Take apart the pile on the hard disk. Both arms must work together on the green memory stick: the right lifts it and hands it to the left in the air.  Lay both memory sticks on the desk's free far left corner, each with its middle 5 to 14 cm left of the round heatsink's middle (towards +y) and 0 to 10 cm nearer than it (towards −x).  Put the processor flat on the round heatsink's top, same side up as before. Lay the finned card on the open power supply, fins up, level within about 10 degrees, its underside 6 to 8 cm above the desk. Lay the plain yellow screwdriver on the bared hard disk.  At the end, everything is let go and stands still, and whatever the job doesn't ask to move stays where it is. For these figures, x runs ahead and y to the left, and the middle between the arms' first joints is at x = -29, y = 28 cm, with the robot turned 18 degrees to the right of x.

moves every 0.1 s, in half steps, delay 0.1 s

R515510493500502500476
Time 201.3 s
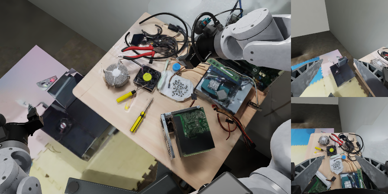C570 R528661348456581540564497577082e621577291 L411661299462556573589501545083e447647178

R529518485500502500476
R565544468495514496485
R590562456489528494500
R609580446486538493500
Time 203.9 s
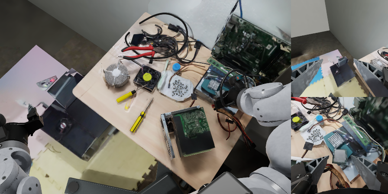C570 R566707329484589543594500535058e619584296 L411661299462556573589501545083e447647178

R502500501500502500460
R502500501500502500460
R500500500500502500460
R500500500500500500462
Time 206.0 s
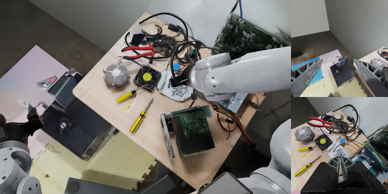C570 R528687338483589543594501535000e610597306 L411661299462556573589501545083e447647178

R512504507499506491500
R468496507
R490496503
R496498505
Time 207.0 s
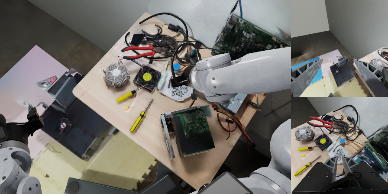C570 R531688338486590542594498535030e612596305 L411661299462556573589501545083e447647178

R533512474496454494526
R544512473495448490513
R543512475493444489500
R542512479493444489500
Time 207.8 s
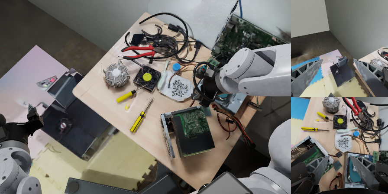C570 R543694326470594516536496593055e619584296 L411661299462556573589501545083e447647178

R536514483495444492500
R536516483495446492500
R535516481495446492500
R527516484496454492500
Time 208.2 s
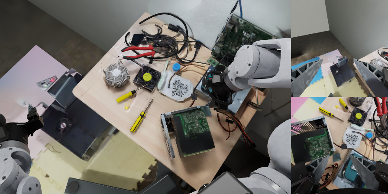C570 R550697322473596499495499600055e619583296 L411661299462556573589501545083e447647178

R522518487498462495500
R515520488499480497500
R512522490
R507514494
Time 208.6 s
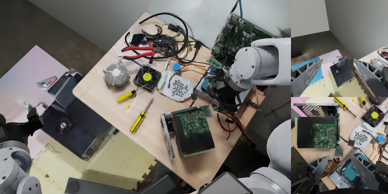C570 R554701319476597494479500598055e619584297 L411661299462556573589501545083e447647178

R503504497
hold
hold
R496508501502498494495
R491518501505496487495
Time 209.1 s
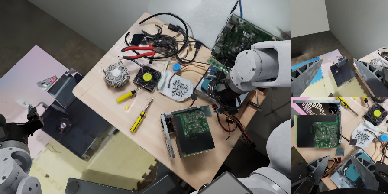C570 R555702319479598495478500598054e618585298 L411661299462556573589501545083e447647178

R485524499509496482500
R484526498509496480500
R484530496508494479500
R484534496509494480500
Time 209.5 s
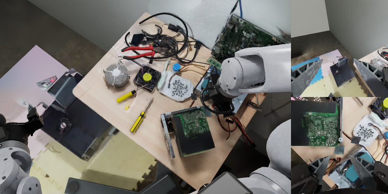C570 R554707319494600501476498597051e615592301 L411661299462556573589501545083e447647178

R486540497504498489500
R489546494
R496538499
R497526497
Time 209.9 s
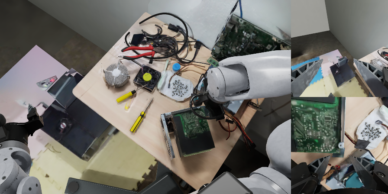C570 R553715319499600503475497597051e611599305 L411661299462556573589501545083e447647178

R498512499
R498504499
hold
hold
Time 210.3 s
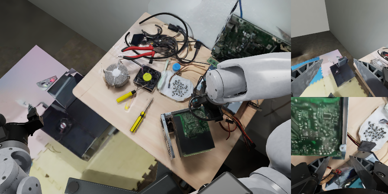C570 R552717319499600503474497597051e611601305 L411661299462556573589501545083e447647178

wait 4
R500504500
R500506500
R500508500
R500510500
R500508500
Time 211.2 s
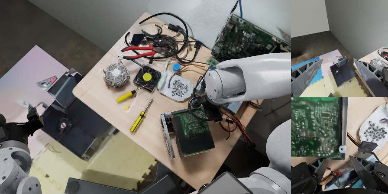C570 R552718319499600503475497597051e610602305 L411661299462556573589501545083e447647178

R500506500
R498508499
R498508499500498500500
R499510497
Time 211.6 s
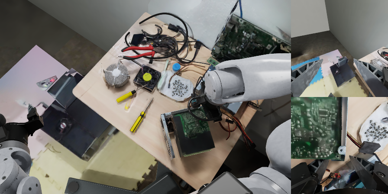C570 R552719319499600503474497597051e610603306 L411661299462556573589501545083e447647178

R501506498
R500506500
R500508500
R500510500
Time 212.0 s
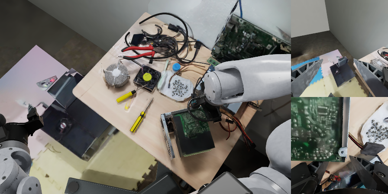C570 R552721319499600503474497597051e609603306 L411661299462556573589501545083e447647178

R499510497
R498506499
R498506499
R498508499
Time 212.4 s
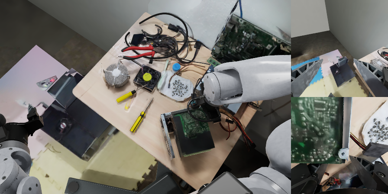C570 R552722319500600503474497597051e609604306 L411661299462556573589501545083e447647178

R499508497
R499508497
R498506499
R498506499
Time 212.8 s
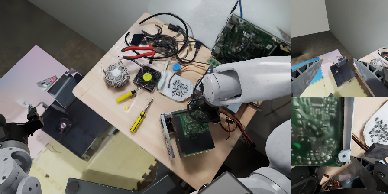C570 R552723319500600503474497597051e608605306 L411661299462556573589501545083e447647178

R498506499
R499508497
R499508497
R500500500
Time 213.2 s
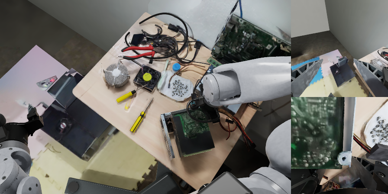C570 R552724320500600503474497597051e608606306 L411661299462556573589501545083e447647178

hold
R500498500
R500496500
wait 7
R500500500500500500460
R500500500500500500460
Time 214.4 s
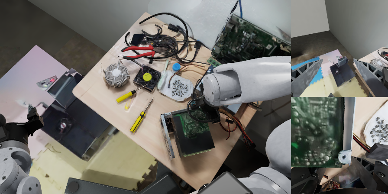C570 R552724319499600503474497597040e608605306 L411661299462556573589501545083e447647178

R500500500500500500461
R500500500500500500461
R500500500500500500461
hold
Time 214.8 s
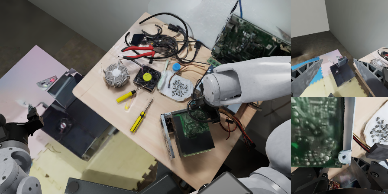C570 R552724319499600503474497597040e608605306 L411661299462556573589501545083e447647178

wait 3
R500494500
R503488499
R504478495
R507468492
R506468483
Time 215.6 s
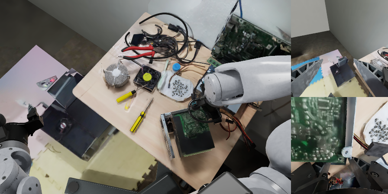C570 R553720318499600503474497596040e610603305 L411661299462556573589501545083e447647178

R507470475
R508478473
R510486472
R510490474
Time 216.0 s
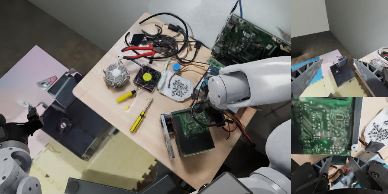C570 R554715314499600503474496596040e612598304 L411661299462556573589501545083e447647178

R511482470
R513474471
R512464479
R510460489
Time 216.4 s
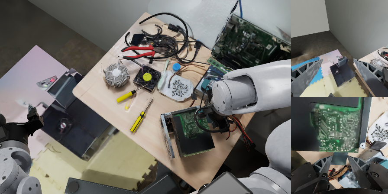C570 R556710308499600503474497596040e615594302 L411661299462556573589501545083e447647178

R504458499
R500456506
R497464508
R497472508
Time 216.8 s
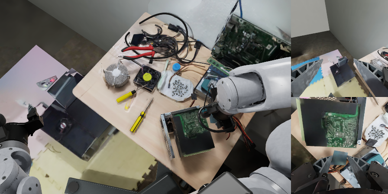C570 R556703308499600502474498596040e617589300 L411661299462556573589501545083e447647178

R499484504
R501494504
hold
hold
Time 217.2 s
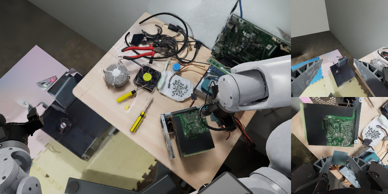C570 R556701308499600503474497596040e617588299 L411661299462556573589501545083e447647178

hold
R492488504 L500500500500500500476
R486476503 L500500500500500500476
R466464505495498515490 L517504495500500500485
R451458506487494529490 L532508493e486484480
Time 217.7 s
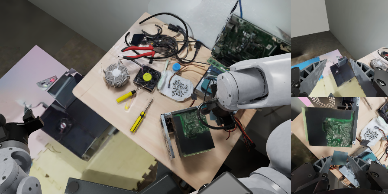C570 R552697308495600500473499596040e618586298 L412661299462556573589501545059e448647177

R448458513484494537490 L570514489506504479500e497484467
R449462518484494539490 L592520482507508462500
R451466516484492539490 L594520481512508451500
R452468514483492541490 L593520483514508443500e527488455
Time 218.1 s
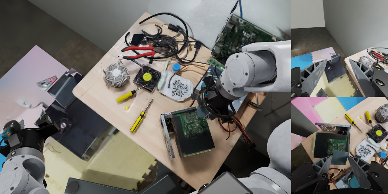C570 R540689309467593486467503594040e619583296 L429665297479559578589477540059e450645171

R453472513483494541490 L585520484515508442500e518482456
R453476513483494541490 L580520485512510443500
R450478507480492542490 L576522485512508443500
R450478507480492542490 L574520489512506443500
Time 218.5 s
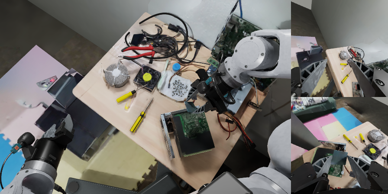C570 R530682310442576471460504592040e618585297 L447667294510552585573438529059e456643164

R449480507480492542490 L574520491513508441500e520494482
R447480504480490542490 L573518493513508441500e515496488
R444480501479490541490 L575524493511508442500
R442482500479492541490 L580520497511508440500
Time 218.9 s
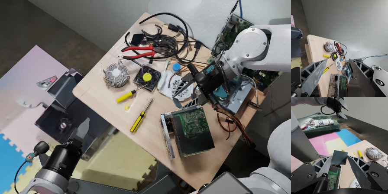C570 R519676312424550458453503588040e614594303 L462670293534533588542411518059e461644162

R437482498481492540490 L584520503513510441500
R435482497481490540490 L585518506513510441500
R434484495485492531490 L590516516513508441500e516524531
R436490494488494521490 L594514524512508443500e516528542
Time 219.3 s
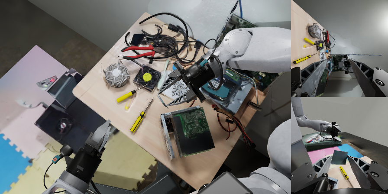C570 R507672312417523449448500585040e606605308 L480672295548506588501400506059e467648166

R450490490493496512490 L586512532509508457500
R463496491 L574506542505506470500
R481498495 L551500540504504484500
R492498497 L533496533
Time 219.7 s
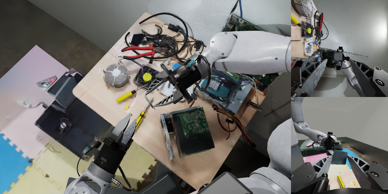C570 R500671310417517447446500584040e602610310 L494673301551490585478402502059e470652173

L515498518e495504513
L506498507e490500503
hold
hold
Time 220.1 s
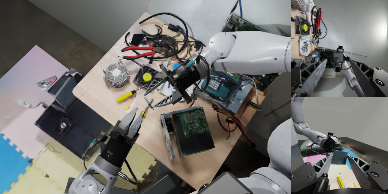C570 R500671310417517447446500584040e602610310 L496673304551489585478402501059e471654176

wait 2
L511500510499500504500
L522498521497500508500
L530490528500502506500
L531486531
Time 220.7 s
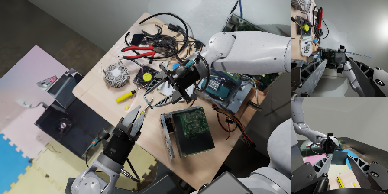C570 R500671310417517447446500584040e601610310 L499673307552493585482402503059e472654178

L523490525
L515496516
L505500508
L503500503
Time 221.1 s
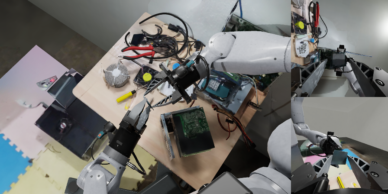C570 R500671310417517447446500584040e601610310 L503672310552492585482402502059e473656181

hold
hold
L503500503
L504500506
L502498505
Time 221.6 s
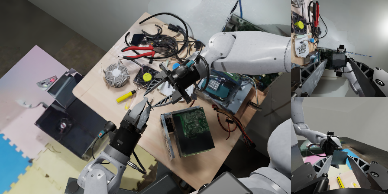C570 R500671310417517447446500584040e601610310 L503672311552492585482402502059e474656181

hold
hold
hold
L500498500500500500460
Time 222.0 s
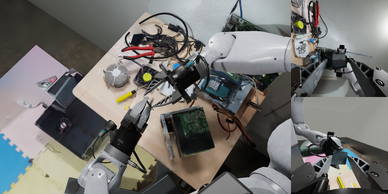C570 R500671310417517447446500584040e601610310 L503672311552493585482402502059e474656182

L500500500500500500460
L500498500500500500460
L500498500500500500460
L500498500500500500460
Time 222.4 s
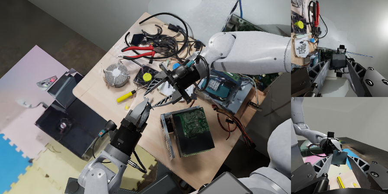C570 R500671310417517447446500584040e601610310 L503672311552493585482402503041e474656182

L500498500500500500460
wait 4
R500500500500500500514
R500500500500500500513
R500500500500500500511
hold
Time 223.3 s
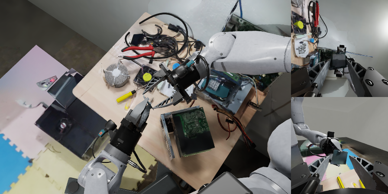C570 R500671310417517447446500584051e602610310 L503672311552493585482402503041e474656182

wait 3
R516498508498502499500
R532496518
R547502530490522488500 L487504502
R552506534480540478500 L475506504
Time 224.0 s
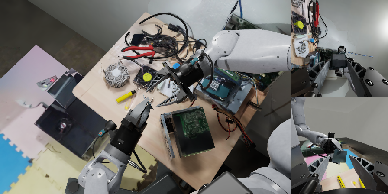C570 R504670314414517452452504587051e605607309 L503671311553492585482402502041e473656182

R559512524476546472500 L460516517495502515490
R558514521475548470500 L452520525490504526490
R557514519472548471500 L448520538486506539490
R555514518474548471500 L452522544483508547490
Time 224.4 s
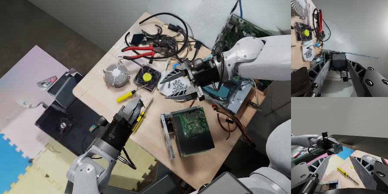C570 R513671320406528479487527595051e613595303 L495677315555508583498401511041e467656187

R552516515474548471500 L456514550484508550490
R550514514474548471500 L461516549484508550490e445496559
R548514513472548473500 L469516548484510550490e444492565
R546514513474548473500 L471520545481512551490
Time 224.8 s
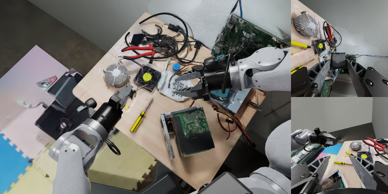C570 R522674325411545505527543586051e618584297 L487682325552538577533409523041e459656198

R545516510474548471500 L473520545482510549490
R545516510474548471500 L474518548482510549490
R543514509474548473500 L478520547482510549490
R541514511475548474500 L478520549482510549490e470472589
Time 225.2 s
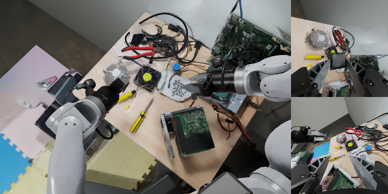C570 R531678328428564525563548561051e620576292 L482687333538565566564430532041e453653213

R538512514475546474500 L480524548482510549490e473464592
R536512513475546476500 L476524549481510551490
R535514515477546477500 L478528549480510548490
R533514514477546475500 L481530551480510548490
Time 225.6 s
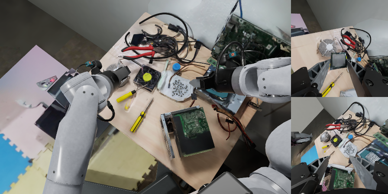C570 R540682331452582533588541525051e621574291 L477693342516583553586461534041e451646231

R531516514475546474500 L480538550482510549490e514446597
R527516512477546477500 L482540549483510547490e523440596
R531520515477546477500 L477544540486506539490
R531524520477546477500 L483544534490504528490
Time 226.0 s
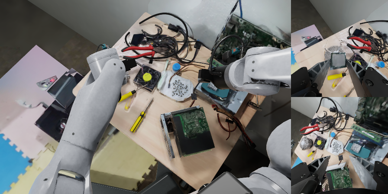C570 R549687333481594528596523485051e620579294 L473701351492590543595494532041e456638247

R530528522477546477500 L489540519493502512490
R529532519479546477500 L490532509
R527536519483536483500 L490518505
R524540515487524489500 L493506502
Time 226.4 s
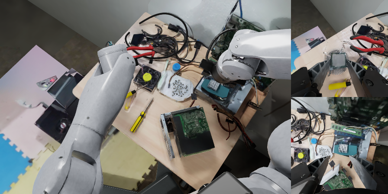C570 R556693337504599515589503454051e616588300 L472708353488591540595499531041e460634254

R517540511494512493500 L497498503
R511538504 Le490490505
R508524496 Le490490505
R506510496 L487500500
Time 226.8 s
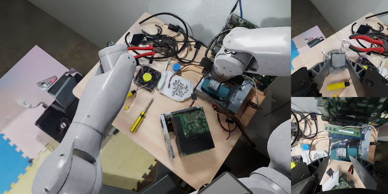C570 R559699339507599512586500449051e614592303 L473708354488591540595499530041e460633254

R503502497 L490500498
R503502497 L492500499
R503502497 L496500501
R503502497 L496500501
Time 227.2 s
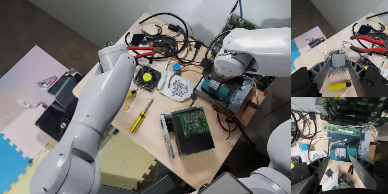C570 R559699338507599512586500449051e614593303 L473708354488591540595500531041e459632254

R503502497 L496500501
L494502500
L494502500
L496500501
L496500501
L496500501
L496500501
L496500501
hold
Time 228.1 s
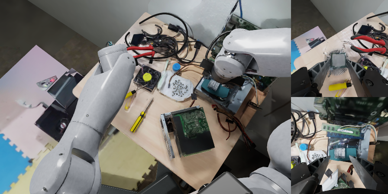C570 R559699338507599512586500449051e614593303 L472708354487591540595500531041e459632254

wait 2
L497506497
L496510494
L496512492
L500514494
L501514496
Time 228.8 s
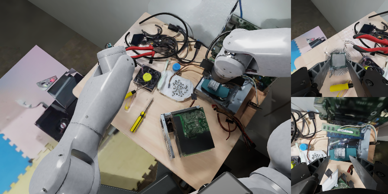C570 R559699338507599512586500449051e614593303 L471710353487591540595500531041e459633254

L499514496
L501510496
L503508499
L503508499
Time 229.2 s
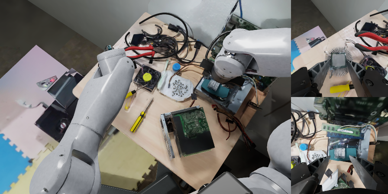C570 R559699338507599512586500449051e614593303 L471712353487591540595500531041e459633254

L503508499
L503508499
L504508499
L504508499
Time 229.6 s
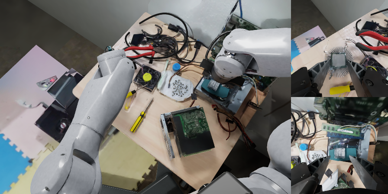C570 R559699338507599512586500449051e614593303 L471713353487591540595500531041e460633254

L500500500
L500500500
hold
hold
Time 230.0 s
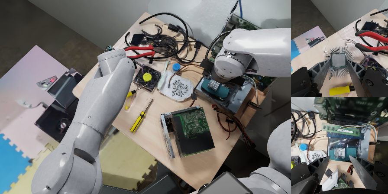C570 R559699338507599512586500449051e614593303 L471713353487591540595500531041e460633254

hold
hold
L501500498500500500515
L501500498500500500515
L499474496500500500513
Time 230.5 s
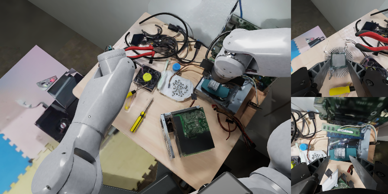C570 R559699338507599512586500449051e614593303 L471713353487591540595500531052e459633254

L499450491
L485412477506500500500
L472390460508500501500
L447386440514498503500
